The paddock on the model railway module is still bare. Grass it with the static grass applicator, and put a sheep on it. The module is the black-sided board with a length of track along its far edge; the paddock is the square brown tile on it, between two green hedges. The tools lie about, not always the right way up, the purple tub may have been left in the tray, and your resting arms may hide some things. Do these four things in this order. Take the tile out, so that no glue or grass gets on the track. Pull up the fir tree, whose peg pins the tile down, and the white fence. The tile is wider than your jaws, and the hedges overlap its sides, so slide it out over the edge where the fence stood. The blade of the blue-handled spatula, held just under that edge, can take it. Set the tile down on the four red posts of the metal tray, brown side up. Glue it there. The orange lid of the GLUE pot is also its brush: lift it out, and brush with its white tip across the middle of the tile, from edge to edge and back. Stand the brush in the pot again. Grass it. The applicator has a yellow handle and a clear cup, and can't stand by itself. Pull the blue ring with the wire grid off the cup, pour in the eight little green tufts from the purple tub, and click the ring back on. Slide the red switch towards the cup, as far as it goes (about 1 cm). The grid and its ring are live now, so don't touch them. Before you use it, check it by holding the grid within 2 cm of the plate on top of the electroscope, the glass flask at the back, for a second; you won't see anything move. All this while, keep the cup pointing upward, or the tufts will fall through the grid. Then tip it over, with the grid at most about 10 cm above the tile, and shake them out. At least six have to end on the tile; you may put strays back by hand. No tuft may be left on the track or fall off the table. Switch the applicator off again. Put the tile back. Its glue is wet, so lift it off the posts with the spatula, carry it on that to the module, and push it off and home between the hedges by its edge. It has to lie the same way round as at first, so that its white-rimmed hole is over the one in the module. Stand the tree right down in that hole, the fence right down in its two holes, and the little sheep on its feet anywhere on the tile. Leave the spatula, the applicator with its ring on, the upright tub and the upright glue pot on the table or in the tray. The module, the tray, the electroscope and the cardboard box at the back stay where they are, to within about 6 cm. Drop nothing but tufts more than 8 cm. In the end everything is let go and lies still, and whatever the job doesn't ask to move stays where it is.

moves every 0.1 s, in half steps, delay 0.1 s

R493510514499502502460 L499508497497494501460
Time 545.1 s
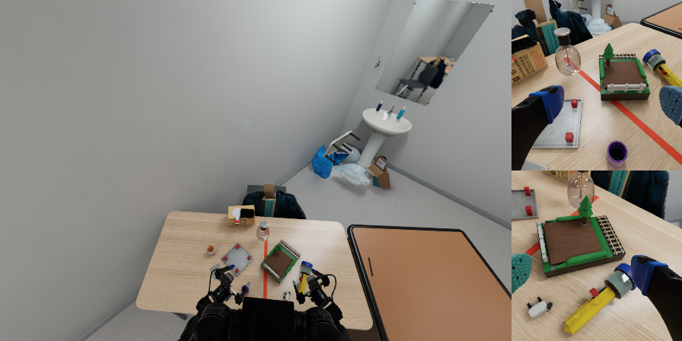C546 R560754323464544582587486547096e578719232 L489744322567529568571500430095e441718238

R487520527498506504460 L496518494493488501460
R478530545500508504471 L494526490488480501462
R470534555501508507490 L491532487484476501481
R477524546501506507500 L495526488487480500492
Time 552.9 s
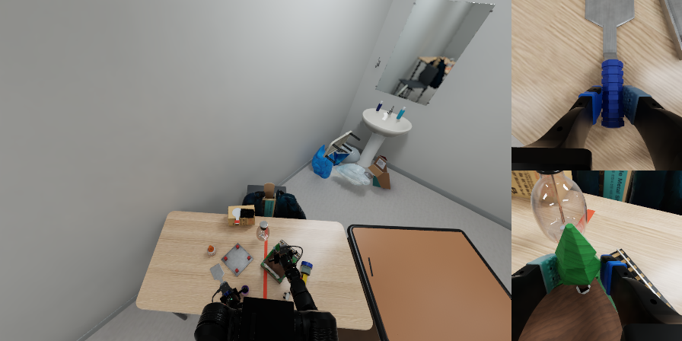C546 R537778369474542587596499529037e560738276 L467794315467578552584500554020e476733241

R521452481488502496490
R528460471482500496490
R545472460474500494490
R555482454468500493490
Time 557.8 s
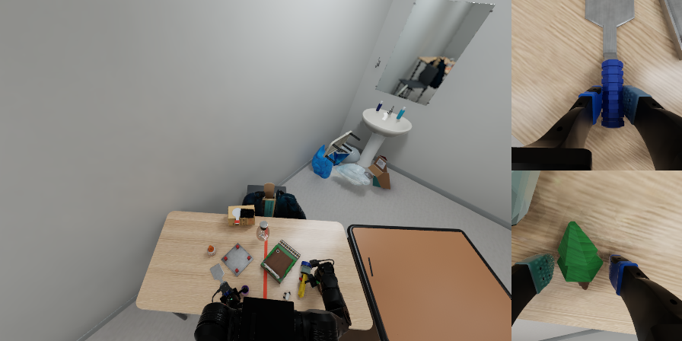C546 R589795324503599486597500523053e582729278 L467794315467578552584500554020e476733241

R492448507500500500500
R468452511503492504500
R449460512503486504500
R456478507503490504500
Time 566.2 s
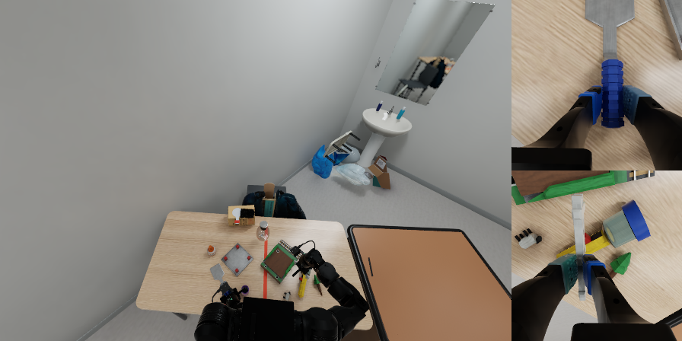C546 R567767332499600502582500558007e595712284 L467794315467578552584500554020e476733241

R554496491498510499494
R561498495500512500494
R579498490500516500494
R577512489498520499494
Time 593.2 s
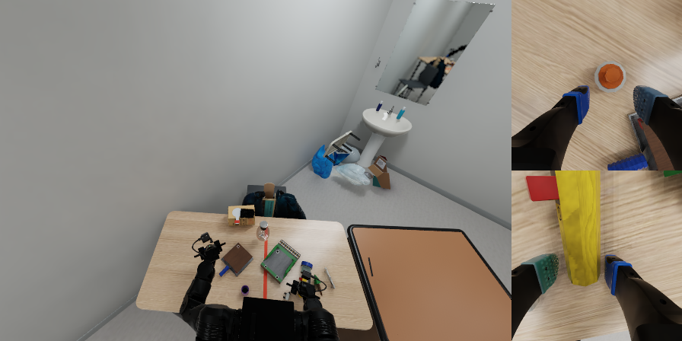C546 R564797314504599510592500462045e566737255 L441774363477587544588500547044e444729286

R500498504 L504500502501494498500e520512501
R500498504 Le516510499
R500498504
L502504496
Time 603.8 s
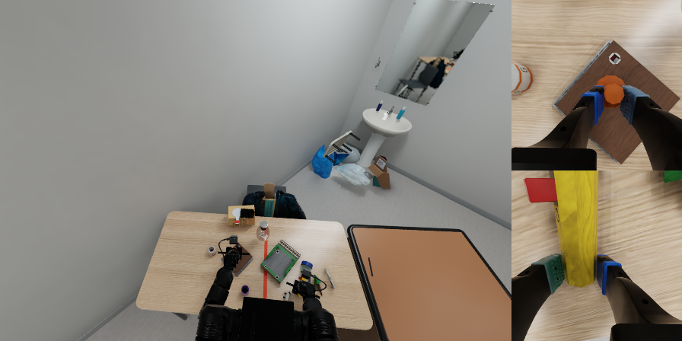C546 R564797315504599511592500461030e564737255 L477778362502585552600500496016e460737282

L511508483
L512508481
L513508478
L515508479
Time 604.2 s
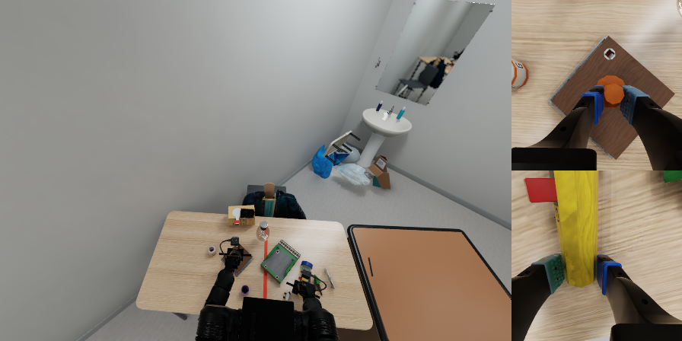C546 R564797315504599511592500461030e564737255 L479778360502585552600500496016e460737281

L514510480
L514508480
L511508483
L509508482
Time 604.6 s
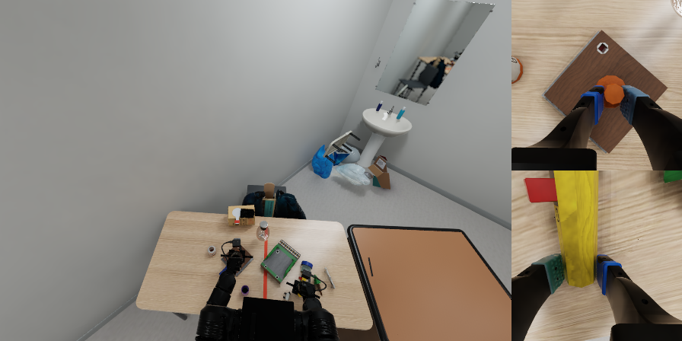C546 R564797315504599511592500461030e564737255 L481778359502585552600500496016e461738280

L512508481
L513508479
L514508480
L513508479
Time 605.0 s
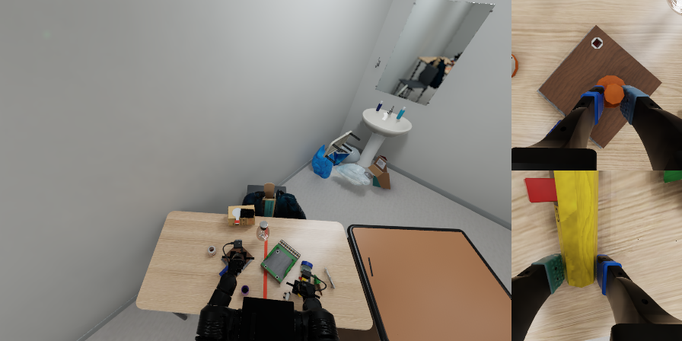C546 R564797315504599511592500461030e564737255 L483778357502585552600500496016e461738279

L514508480
L511508483
L511508483
L512508481
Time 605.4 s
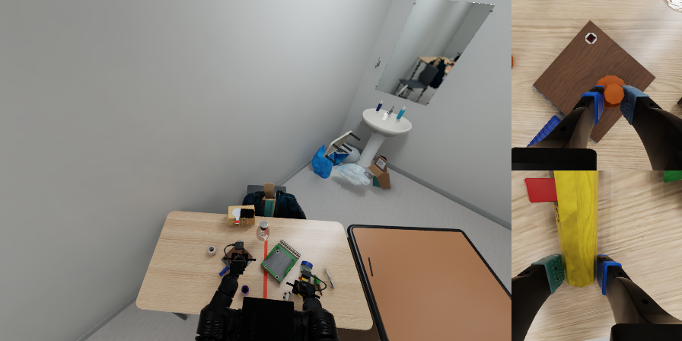C546 R564797315504599511592500461030e564737255 L484778355502585552600500496016e462739277

L513508479
L513508479
L513508479
L515508479
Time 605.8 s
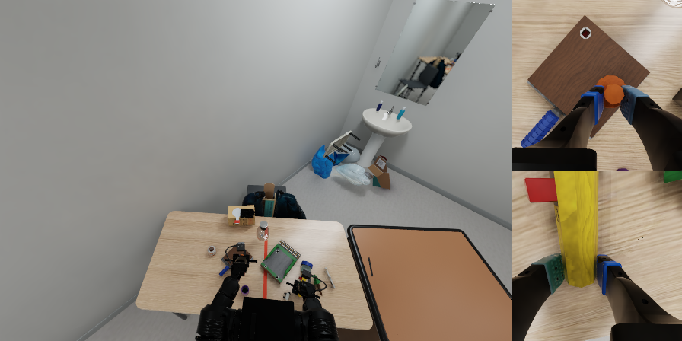C546 R564797315504599511592500461030e564737255 L487778353502585552600500496016e462739276

L512506481
L512506481
L511506483e515504487
L512506481e518504487
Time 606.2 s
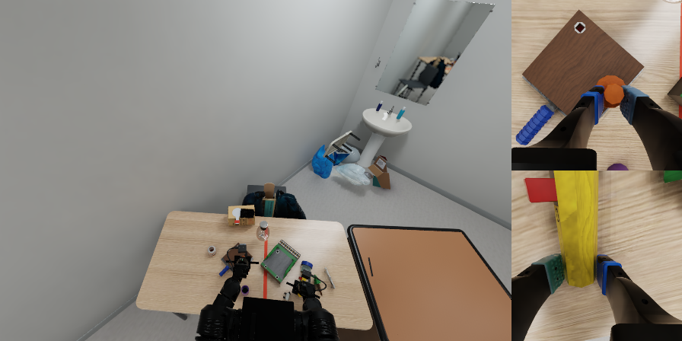C546 R564797315504599511592500461030e564737255 L488778351501585552600501496016e463739275

L505506489
L495506497
L487504504
L484506505
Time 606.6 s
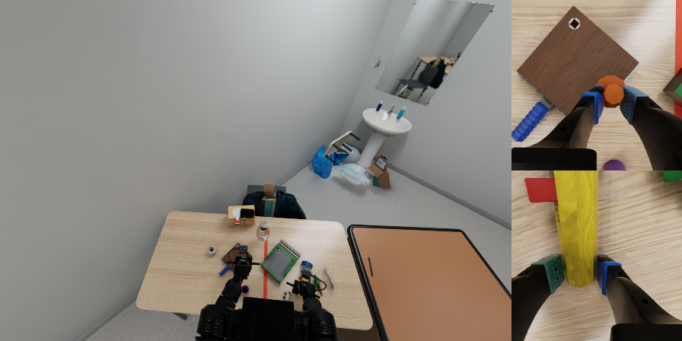C546 R564797315504599511592500461030e564737255 L490778350503586551600499495016e465740274

L484506505
L481504506
L478506509
L475506510
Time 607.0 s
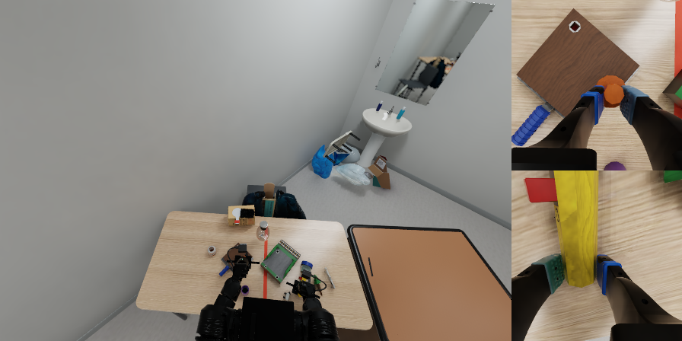C546 R564797315504599511592500461030e564737255 L489778352505586550600498495016e465739275

L475506510
L475504510
L475504510
L477506506500496504490
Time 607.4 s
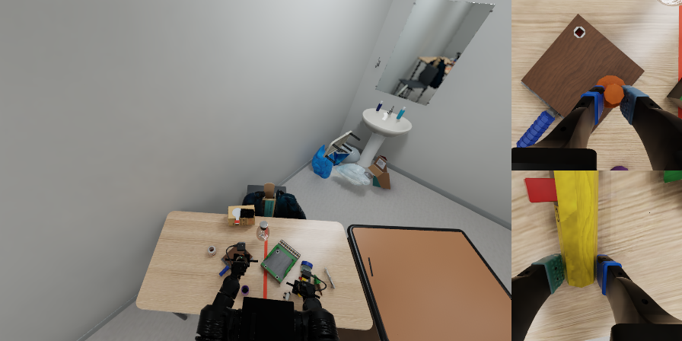C546 R564797315504599511592500461030e564737255 L487778354505586550600498494016e464739276

L477506506
L476504508
L500500500500500500490
L500500500
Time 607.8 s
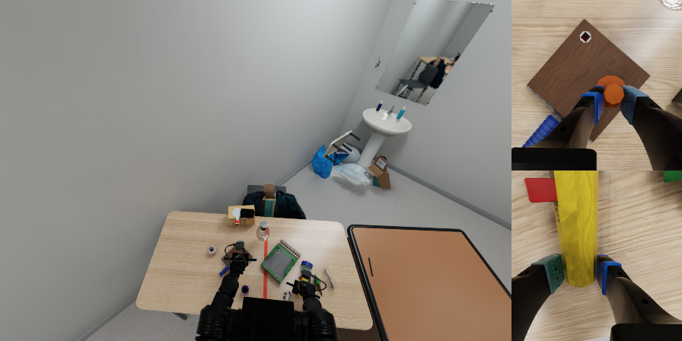C546 R564797315504599511592500461030e564737255 L485778355504586551600498495016e464739277

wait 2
L492500503
L487502504
L483502507499498502490
L479502507
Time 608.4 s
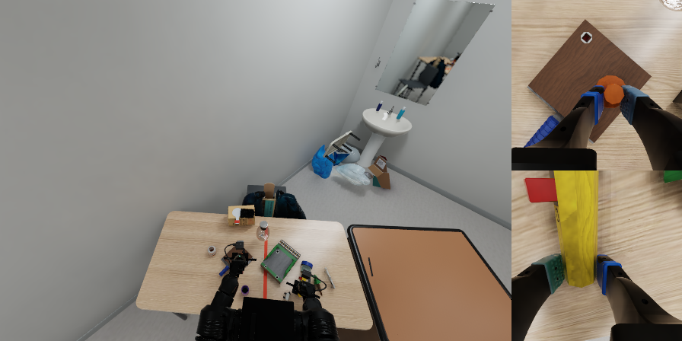C546 R564797315504599511592500461030e564737255 L485778356505586551600498495016e463739277

L476502508498496504490
L476502508
L476502508498498504490
L479502505
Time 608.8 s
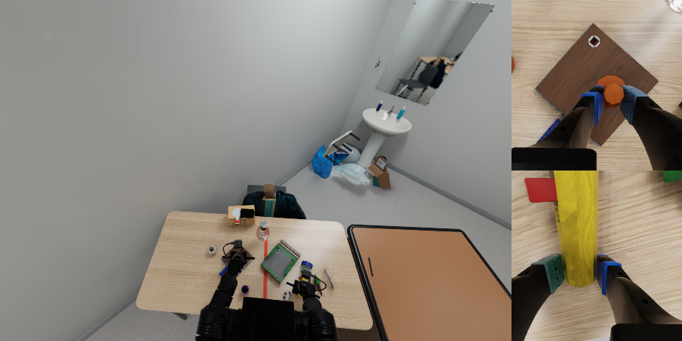C546 R564797315504599511592500461030e564737255 L482778357503586551600499496016e463739279

L480502508
L482502509
L479502512
L500500500500500500490
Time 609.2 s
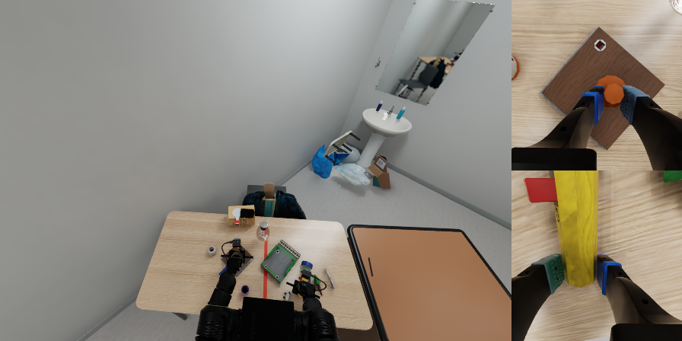C546 R564797315504599511592500461030e564737255 L481778359503586550600499496016e462738280

L500500500
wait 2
L492500503
L487500507
L485500508
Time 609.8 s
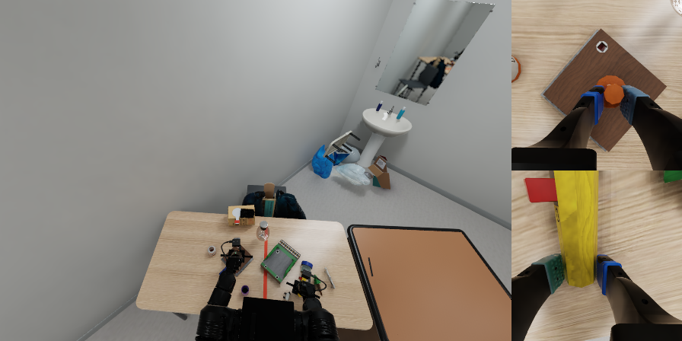C546 R564797315504599511592500461030e564737255 L480778359504586550600498495016e462738280

L481500511501498503490
L479500512
L480500508
L479500510
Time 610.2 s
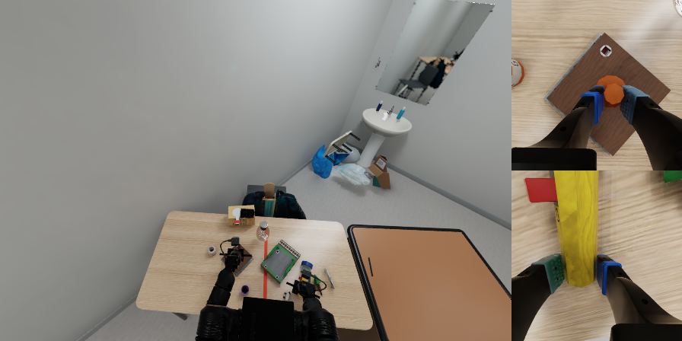C546 R564797315504599511592500461030e564737255 L478778360503586550600499496016e461738281

L481500511
L480500513
L480500513
L480500513
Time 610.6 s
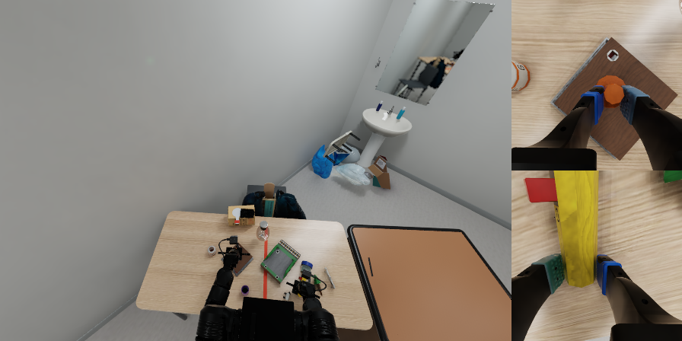C546 R564797315504599511592500461030e564737255 L476778362503586550600499495016e461737282

L480500513
L482500509
L482500509
L481500511
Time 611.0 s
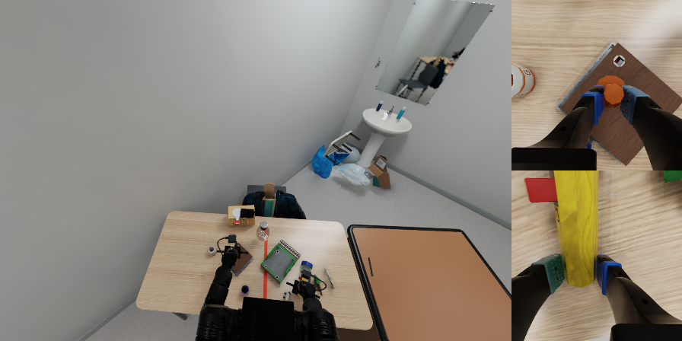C546 R564797315504599511592500461030e564737255 L474778364503586550600499495016e460737284

L480500513
L480498513
L480498513
L480498513
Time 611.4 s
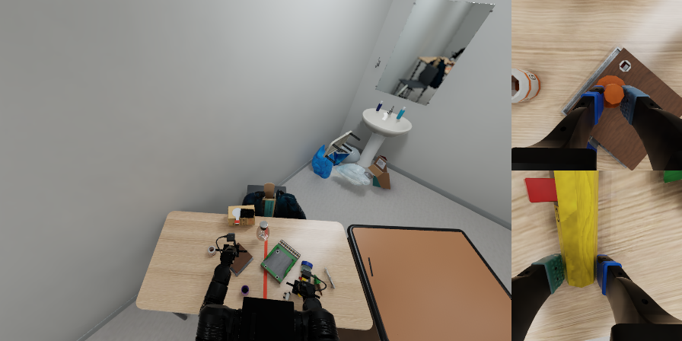C546 R564797315504599511592500461030e564737255 L472778366503586550600499495017e460736286

L481498511
L483498512
L482500513
L481500515
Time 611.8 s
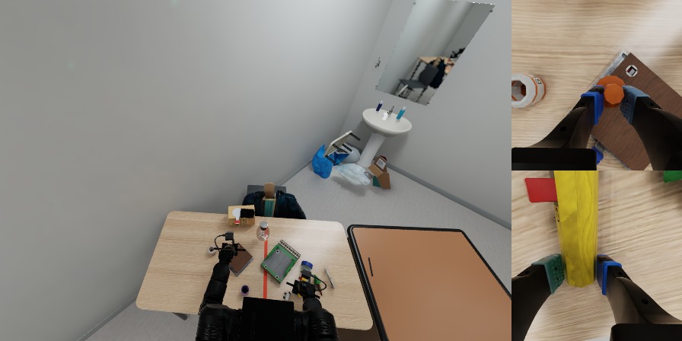C546 R564797315504599511592500461030e564737255 L470778368503586550600499495017e459735287

L485500508
L487500503
L491500500
L493500501
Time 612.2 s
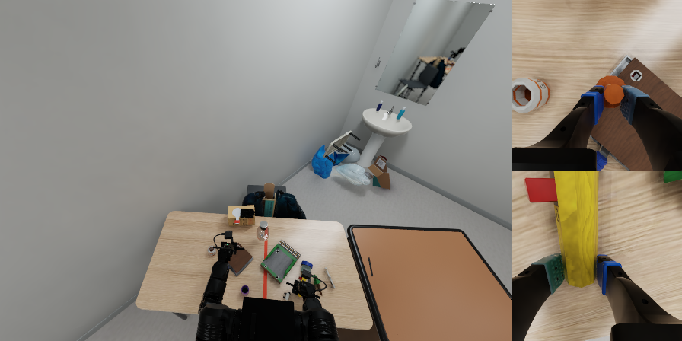C546 R564797315504599511592500461030e564737255 L469778369503586550600499496016e459735288

L495500502
L493500501
L496500500
L496500500
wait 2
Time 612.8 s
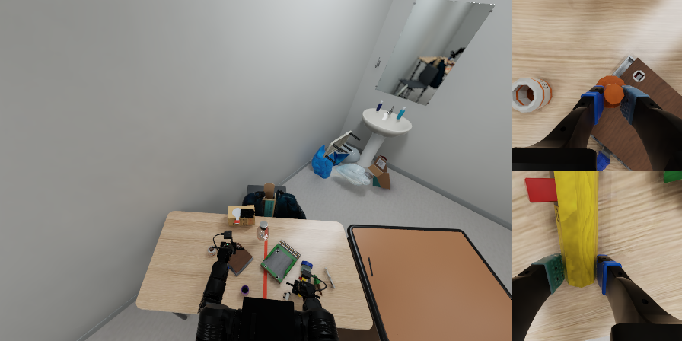C546 R564797315504599511592500461030e564737255 L468778369502586550600500496016e458735288

L497490496498498499490
L496482494
L480472490
L462470486
L440480481
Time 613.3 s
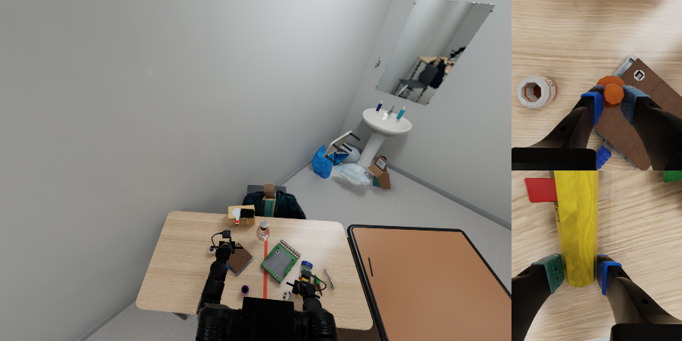C546 R564797315504599511592500461030e564737255 L466774368503586550600499497017e456734287

L430486479
L431494477500500504490
L437498478
L447502480
